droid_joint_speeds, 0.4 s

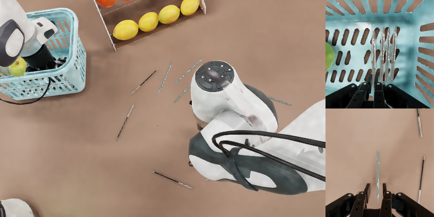R joints 87 32 -26 -118 23 146 112, 277 -14 30, 0 0 -100, -91 -42 0, 28. L joints -3 15 -2 -142 -1 153 -10, 450 490 37, -8 -1 -100, 11 -99 0, 10. Camera 7 -2 851, 39 14 -91, 8 -99 -12

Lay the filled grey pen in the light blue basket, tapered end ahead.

[0.00, 0.00, 0.00, 0.00, 0.00, 0.00, 0.00, 0.67, 0.01, 0.01, -0.01, 0.01, -0.01, -0.02, 0.00, 1.00]
